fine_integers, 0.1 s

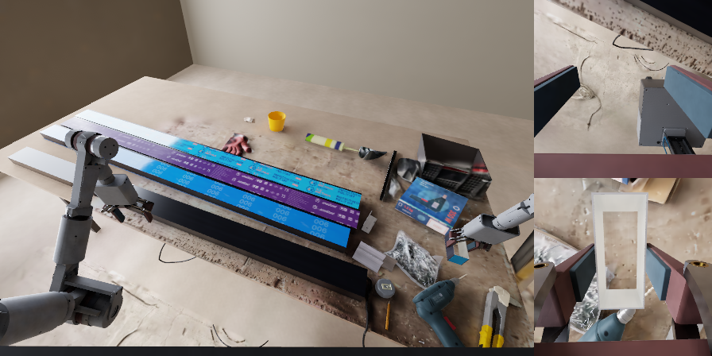R 504 -646 87, 19 -8 -98, -39 -92 0, 43. L 533 410 192, 4 1 -100, 1 -100 -1, 78. Base. Camera 114 1 803, 71 0 -71, 0 -100 0
50373,-64622,8688,30173,-6182,3112,4256,53279,40999,19174,-31268,-227,-612,7820,0,0,0

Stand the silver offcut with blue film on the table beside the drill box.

50181,-65205,8696,30181,-6174,3112,0,53258,41010,19157,-31268,-231,-629,7820,0,0,2
